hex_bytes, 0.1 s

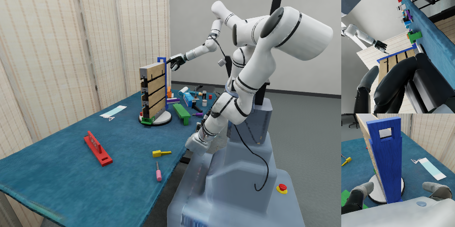R -16 201 1209, -64 49 -60, -67 2 74, 85, tips -5 74 141, -13 147 153, -15 87 76, -34 79 72, -51 80 66. L 103 383 675, -5 -5 100, -38 93 3, 72, tips 5 78 138, 19 141 152, 21 87 84, 37 78 73, 54 80 67. Camera 486, 0 40 92, 100 1 0

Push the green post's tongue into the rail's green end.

8547E885483284B83E1DF800800800800800800800800800800800800800800800800800800800800800410800800800800800800800800800800800800800800800
